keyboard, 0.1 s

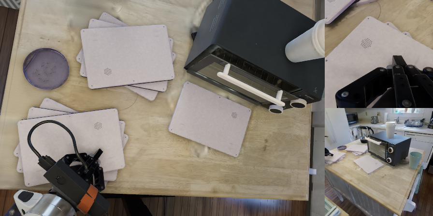R 3 677 -71, 46 69 57, 72 9 -69, 2. Camera 735, 26 96 8, 97 -26 0

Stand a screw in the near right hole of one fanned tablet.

> d7 s10 i1 q1 l2 x2
